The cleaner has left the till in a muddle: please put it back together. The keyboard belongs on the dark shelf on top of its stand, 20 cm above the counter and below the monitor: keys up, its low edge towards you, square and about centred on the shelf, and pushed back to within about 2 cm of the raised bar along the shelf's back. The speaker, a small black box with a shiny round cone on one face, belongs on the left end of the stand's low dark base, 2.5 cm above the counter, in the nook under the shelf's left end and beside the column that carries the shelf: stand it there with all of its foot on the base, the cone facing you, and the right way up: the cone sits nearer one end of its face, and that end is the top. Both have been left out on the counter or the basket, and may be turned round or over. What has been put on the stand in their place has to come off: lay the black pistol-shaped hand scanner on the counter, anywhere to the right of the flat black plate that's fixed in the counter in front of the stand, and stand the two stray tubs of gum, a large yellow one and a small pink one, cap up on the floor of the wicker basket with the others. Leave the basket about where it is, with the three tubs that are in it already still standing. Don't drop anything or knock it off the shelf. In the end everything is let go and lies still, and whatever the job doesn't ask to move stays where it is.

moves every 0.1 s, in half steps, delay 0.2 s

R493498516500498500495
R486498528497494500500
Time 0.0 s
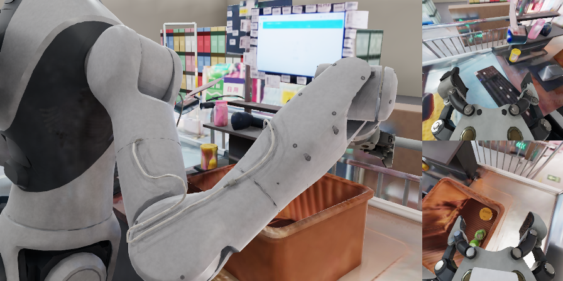C516 R566561422536559573590500456121e483567351 L415555584591525533535496407121e352577495

R476494550496490499500e515464470
R472492562496488499500e521452462
R465502564492486500500
R465500567493486501493
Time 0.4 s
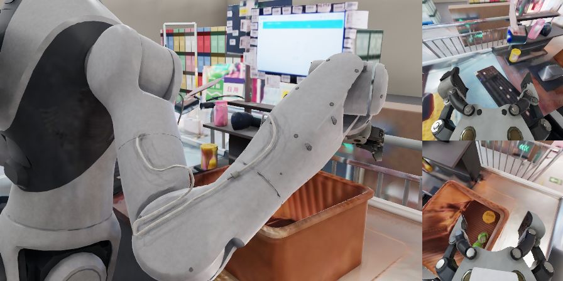C516 R563560429533559574591499459116e485564349 L415555584591525533535496407121e352577495

R467496568494486500493
R468492570496486499500e547450487
R478494548496490499500e534456486
R475500545493488499500
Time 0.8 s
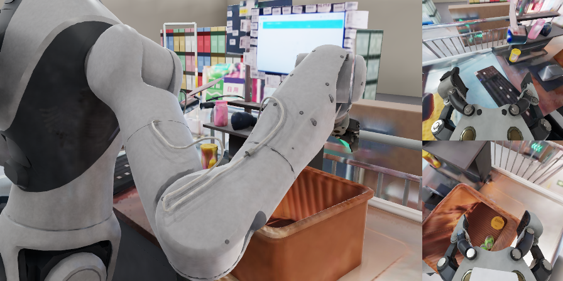C516 R556559445526561575595499468110e493556346 L415555584591525533535496407121e352577495

R471498558494488500500
R465494567496486499500
R476494547496490499500
R476494547496490499494
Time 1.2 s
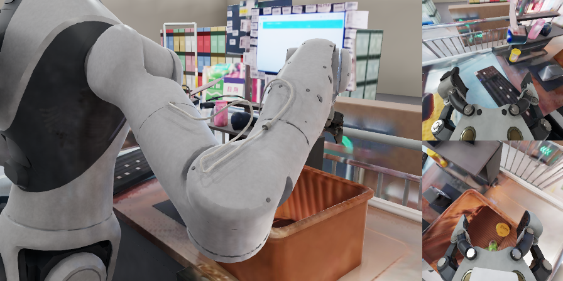C516 R552559454521564574597498474110e500548345 L415555584591525533535496407121e352577495

R474494558496488499494
R468496564493486499500
R481496543494490497500
R482498541493490496500
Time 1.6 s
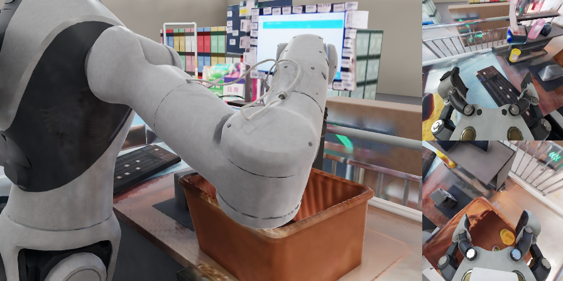C516 R545558467514565574598499483104e510532348 L415555584591525533535496407121e352577495

R475496557494490500500
R475500557490488496500
R485508533487490493500
R478508540491490497493
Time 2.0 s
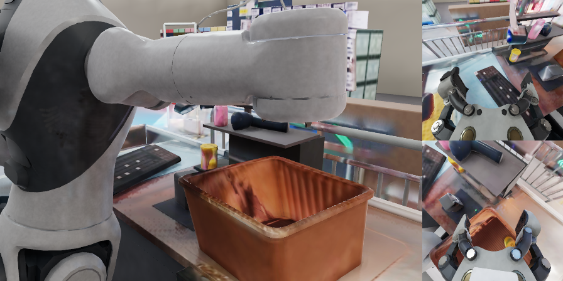C516 R541556478509566574599498490104e518507354 L415555584591525533535496407121e352577495

R472500557494488500493
R469502565493486499500
R479504544493490499500
R476502544494490500500
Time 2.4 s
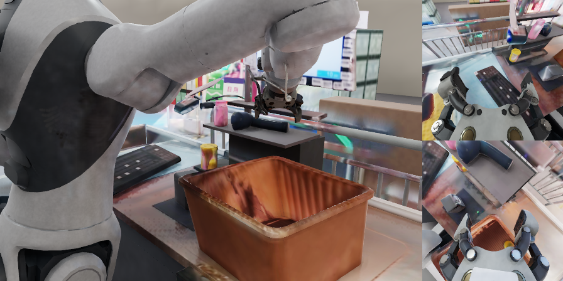C516 R536556488504569572600497497098e522490366 L415555584591525533535496407121e352577495

R471498558494488500500
R467498568494486500500
R476500547496490499500
R476500547496490499493
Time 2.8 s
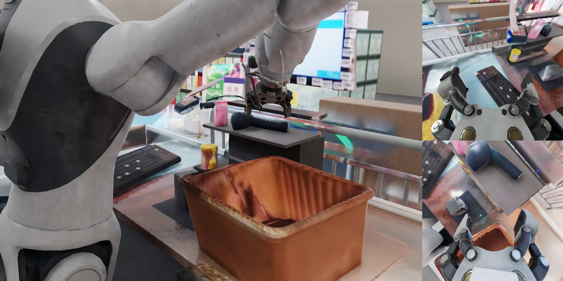C516 R531555499499572569600497505098e525484379 L415555584591525533535496407121e352577495

R471498558497490500493
R465498567496486499500
R475500545496490501500
R476498547496492501500
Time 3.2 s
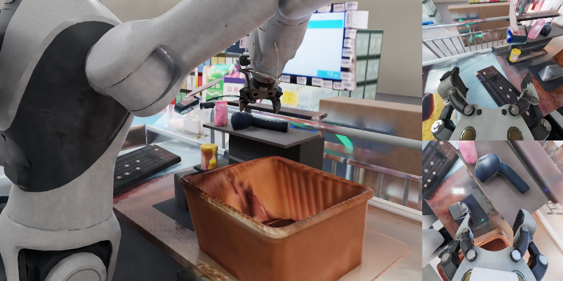C516 R526555509494574568599497512091e525480392 L415555584591525533535496407121e352577495

R472498560496490499500
R464496568496486499500
R474500547497490500500
R475500548497490500493
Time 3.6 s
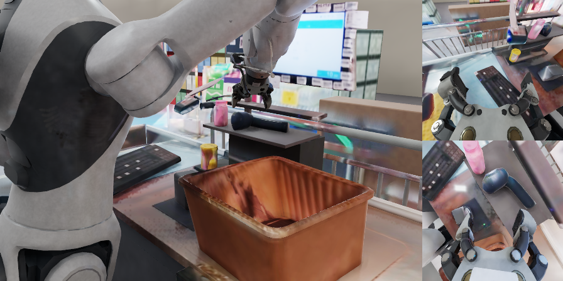C516 R521554520490575565598497519091e525479404 L415555584591525533535496407121e352577495

R471498558494488500493
R465496570494486500495
R475498548497492500500
R478500543497492500500
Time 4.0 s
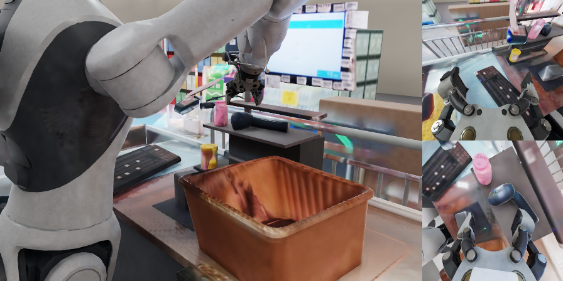C516 R516553531485577562596498526084e523480416 L415555584591525533535496407121e352577495

R478500543497492500500
R476498544497492500500
R479500536497494500500
R483498528499494501500
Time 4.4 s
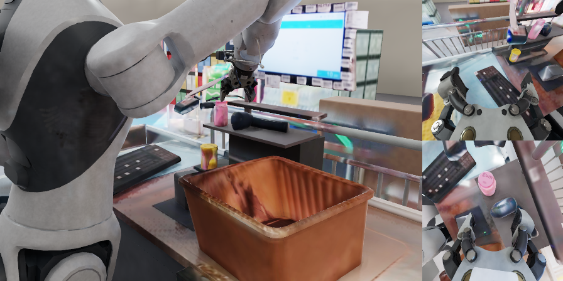C516 R512553539482579559595499531084e520481425 L415555584591525533535496407121e352577495

R485500521
R490500518
R490500516499496501500
R490500513
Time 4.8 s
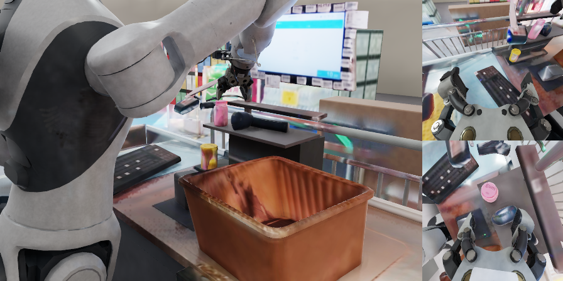C516 R510552543480579558594499533084e519482430 L415555584591525533535496407121e352577495

R492500511
R490500510499498499500
R493500510
R493500510
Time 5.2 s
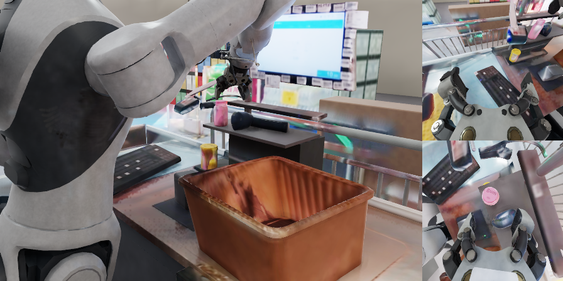C516 R509552546479579557594499535084e518483433 L415555584591525533535496407121e352577495

R494500506
R494500503
R496500501
hold
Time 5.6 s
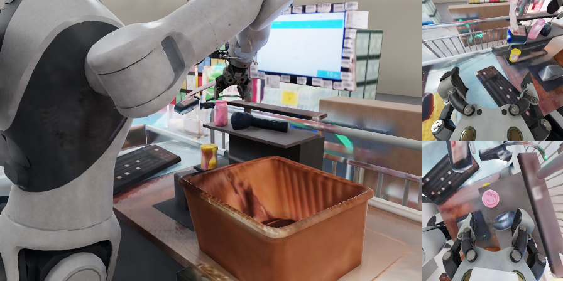C516 R508552547479580557594499535084e517484434 L415555584591525533535496407121e352577495

hold
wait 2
R496508504
R492518509
R485532519
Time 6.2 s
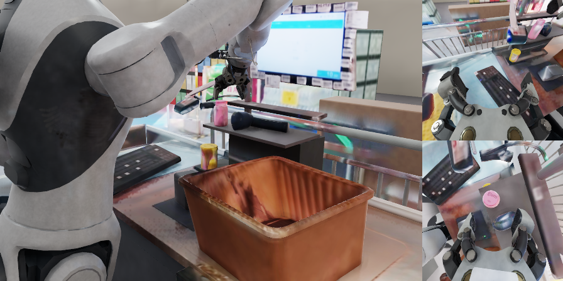C516 R508553547479579557593499536084e516484435 L415555584591525533535496407121e352577495

R483538523
R485536519
R492530517
R496524516
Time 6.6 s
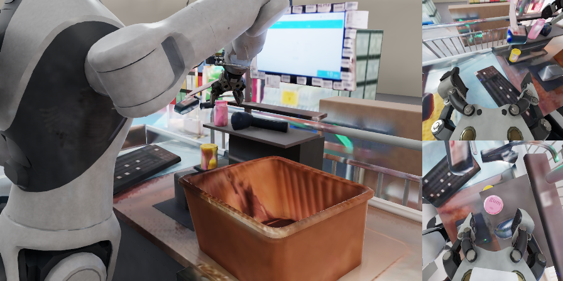C516 R505558551478579557593500536084e516487438 L415555584591525533535496407121e352577495

R499520513
R499518510
R500514508
R499512507
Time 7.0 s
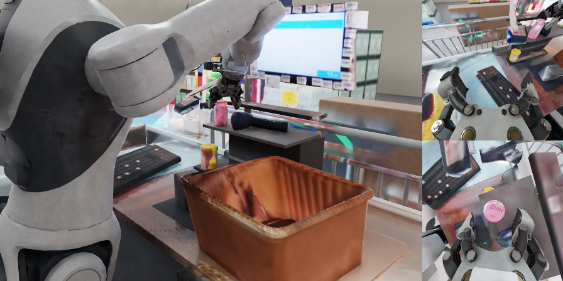C516 R503562553478579557593500536084e515490442 L415555584591525533535496407121e352577495

R500510506
R500510506
R501510507
R500510506
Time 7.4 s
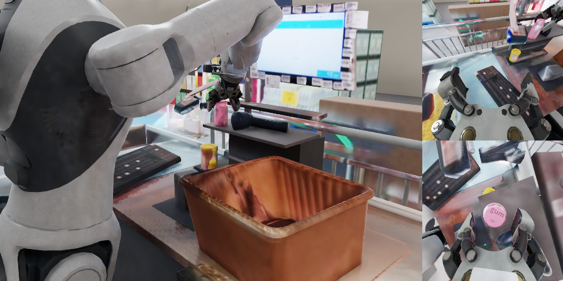C516 R503564555478579557593500536084e514491443 L415555584591525533535496407121e352577495

R500506503500498500460
R503502500500500500460
R506500500500500500460
R503502500500500500460
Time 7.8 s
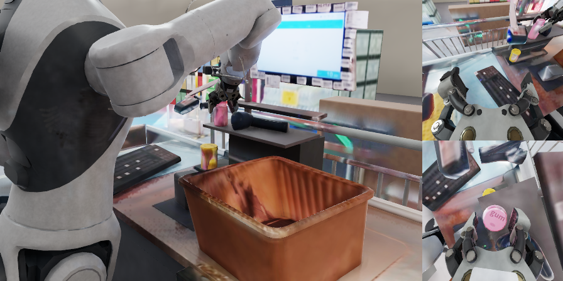C516 R502565556478579557593500536052e514492444 L415555584591525533535496407121e352577495

R503502500500500500460
R503502500500500500460
hold
hold
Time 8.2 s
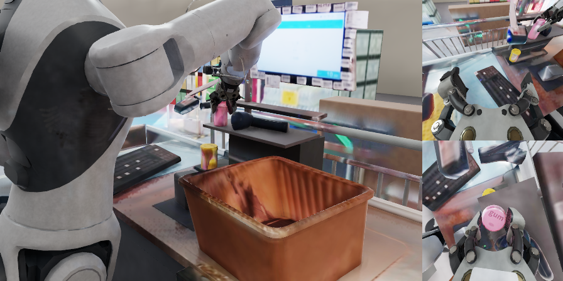C516 R502565556477579557593500537052e514492444 L415555584591525533535496407121e352577495

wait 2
R501488499
R501474499
R494466472
R485468446500502500490
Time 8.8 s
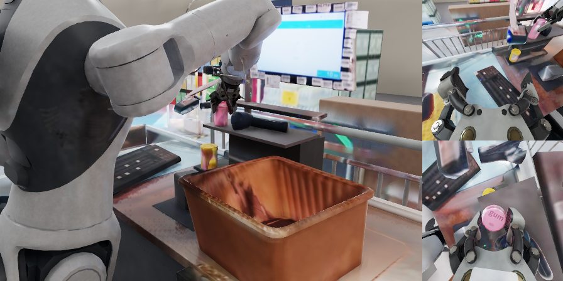C516 R503564555478580556593500537052e514491442 L415555584591525533535496407121e352577495

R488476449
R487478448
R485482438501502501490
R484484428
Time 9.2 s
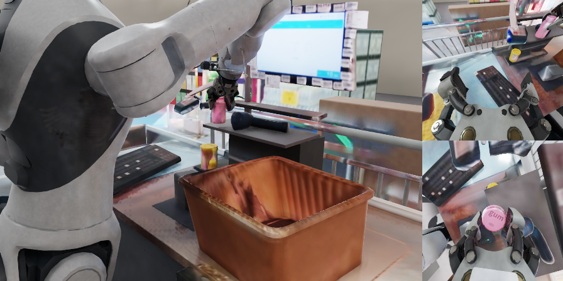C516 R500560545478580556593501536052e517485435 L415555584591525533535496407121e352577495

R491488449
R495488451500502500490
R497488438
R495488428
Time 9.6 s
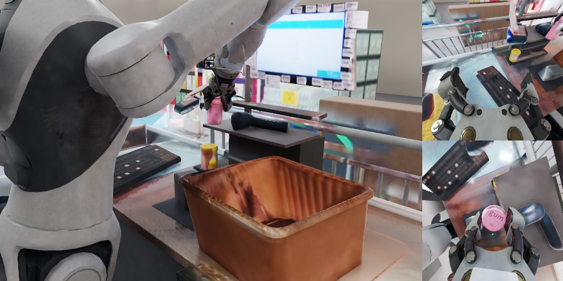C516 R497559534478580556594501535052e521481424 L415555584591525533535496407121e352577495

R500490455
R507492456
R512492442499500499490
R515494431
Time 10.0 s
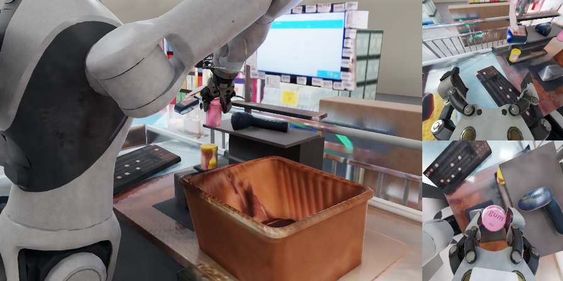C516 R496558522478580556594501535052e523479413 L415555584591525533535496407121e352577495

R522494432500500497490
R528496432500498497490
R532496433500498497490
R522496460
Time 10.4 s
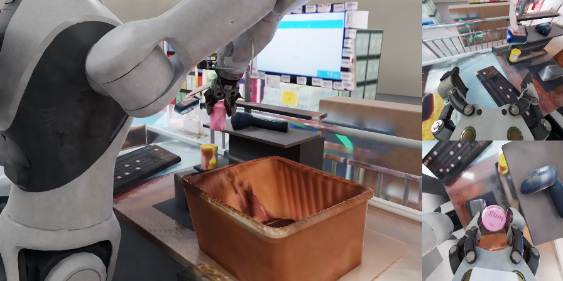C516 R500558508479582554593500536052e525479402 L415555584591525533535496407121e352577495

R524498462500500497490
R533500449499496496490
R540500439499496496490
R531496460
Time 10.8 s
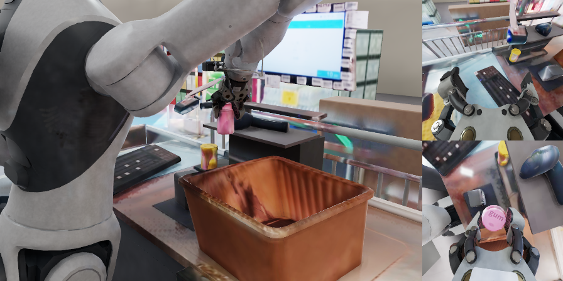C516 R506559498480583552592499538052e525480391 L415555584591525533535496407121e352577495

R528498460500500497490
R535500447499498496490
R540500439500498497490
R529498462
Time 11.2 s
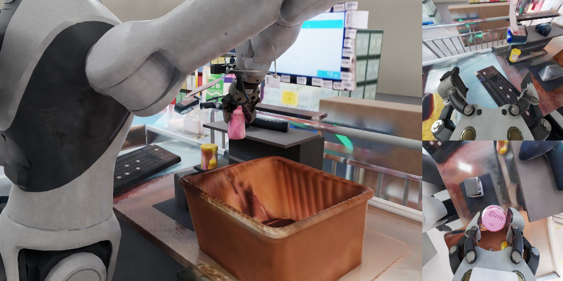C516 R512560488481584550592497540052e525484381 L415555584591525533535496407121e352577495

R527502462501500499490
R533508449499496496490
R538510445
R535518447
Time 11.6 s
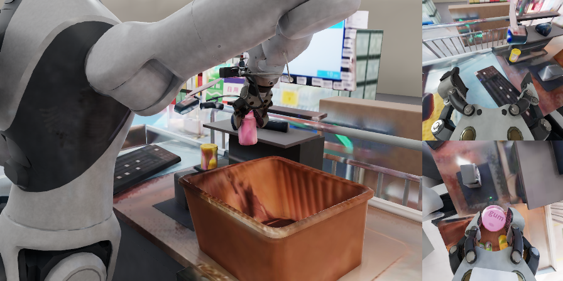C516 R518561479482585549591495542052e524489371 L415555584591525533535496407121e352577495

R532530450503500500490
R522528460
R518536467
R517550469503502503490
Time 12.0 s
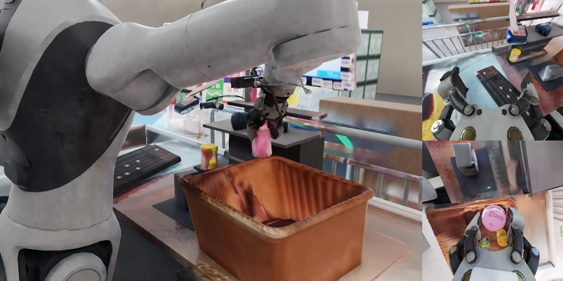C516 R526567468482585549590494543052e522500361 L415555584591525533535496407121e352577495

R510548473503502506490
R504554482503504506490
R504562487506504506490
R501572484503504508490
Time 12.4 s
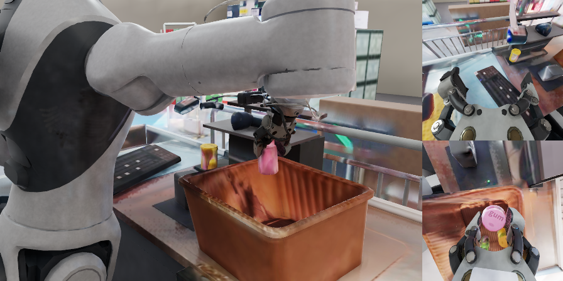C516 R528575463482584550590494543052e521508356 L415555584591525533535496407121e352577495

R500574486503506508490
R498574487503506506490
R496576487503504508490
R497552492501502507490
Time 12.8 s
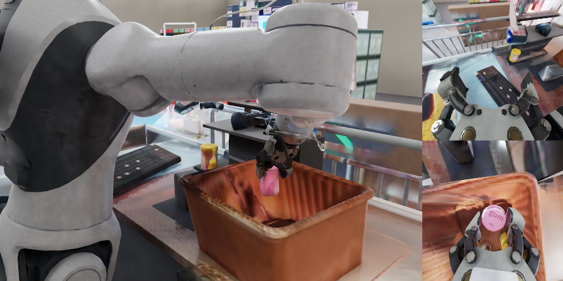C516 R529589461480582554592496540052e521512355 L415555584591525533535496407121e352577495

R500548492499504504490
R500548494
R497550492500502503490
R497538494
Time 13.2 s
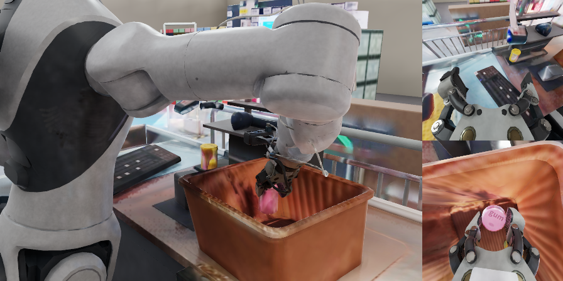C516 R529600459479580556593499537052e522512357 L415555584591525533535496407121e352577495

R499532496
R500526497501500501490
R501520499
R501516499
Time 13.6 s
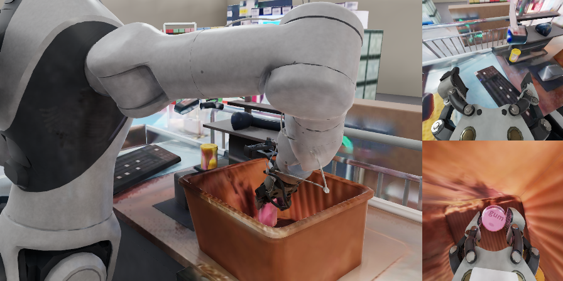C516 R528608458478579557593500537052e524512360 L415555584591525533535496407121e352577495

R500512500
R500508503
R503506503
R503506503
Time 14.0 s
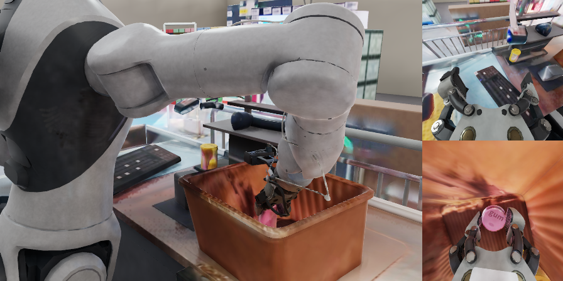C516 R528611458477579556593500537052e525512362 L415555584591525533535496407121e352577495

R501508501
R500508503
R501504504
R503502500
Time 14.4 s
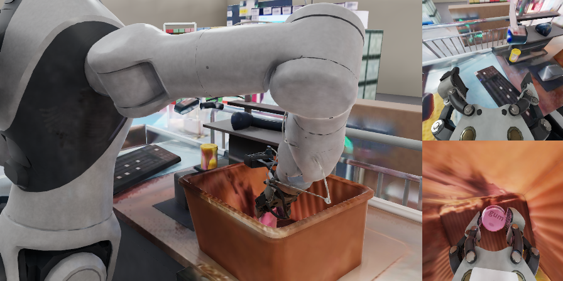C516 R528613458477579557593500537052e526512363 L415555584591525533535496407121e352577495

hold
hold
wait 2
R501502499500502500527
R501502499500502500527
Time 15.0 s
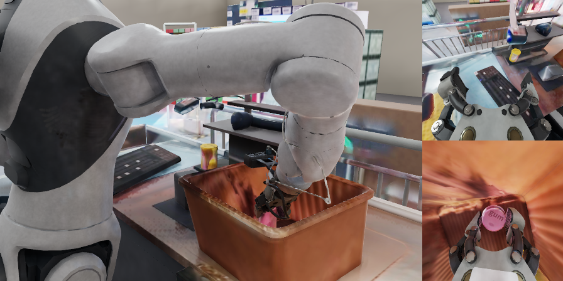C516 R528613459477579557593500537052e526512364 L415555584591525533535496407121e352577495

R500500500500500500523
R499498501500500500506
hold
R499496504
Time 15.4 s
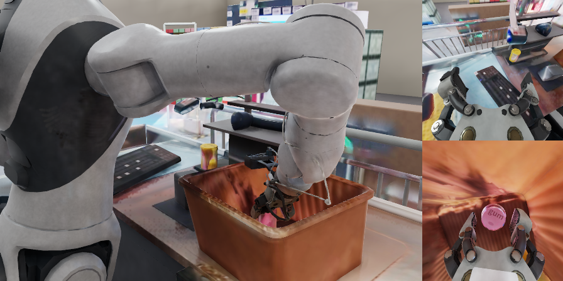C516 R528613458478580556593500536077e526512363 L415555584591525533535496407121e352577495

R499496504
R500472503
R499448501
R501416507
R503398508506504503500
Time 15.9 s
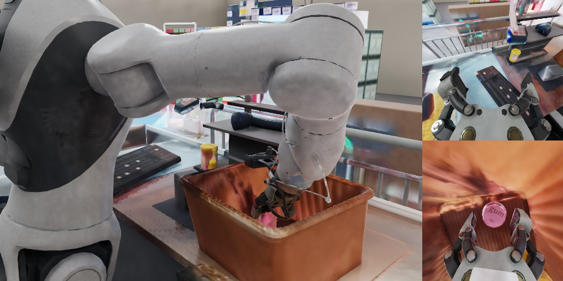C516 R528611457478580555593501537078e525513361 L415555584591525533535496407121e352577495

R500390523510512504500
R497390534513518507500
R492390545513524513500
R492392551513528515500
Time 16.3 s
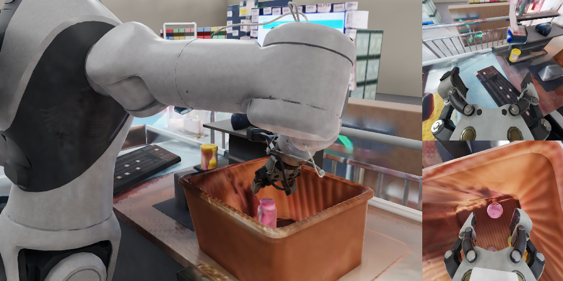C516 R528591458478579558595505529078e518518351 L415555584591525533535496407121e352577495

R486396551513530515508
R486398551513530515508
R479406558513530515505
R475416565509532514500
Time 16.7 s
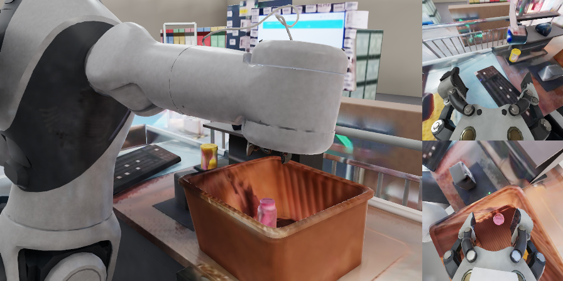C516 R526571468483571568598516507085e517518350 L415555584591525533535496407121e352577495

R468442567506526511509
R467466565503520506509
R465480564500518506506
R473490538499508501500
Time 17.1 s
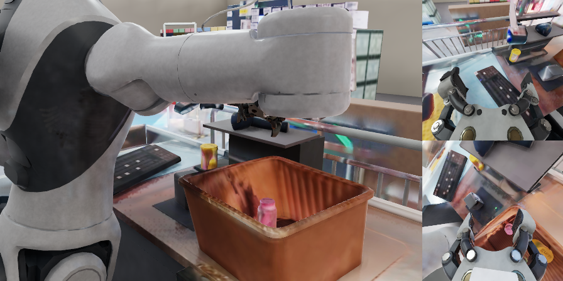C516 R522559481493566575595526485093e521509356 L415555584591525533535496407121e352577495

R478496540497510500500
R481492560499520501500
R472494568497518500500
R478500571494520497500
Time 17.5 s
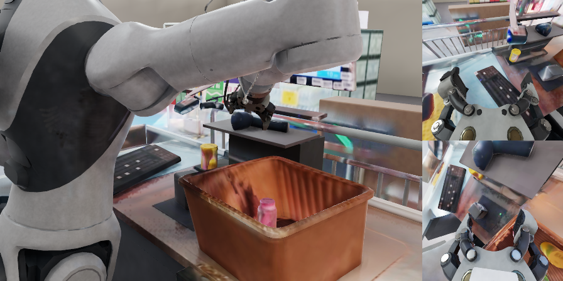C516 R519557492502566575592529473094e525497368 L415555584591525533535496407121e352577495

R484502574491522494500
R482500569494518494500
R484500571494518494500
R487502574493522496500
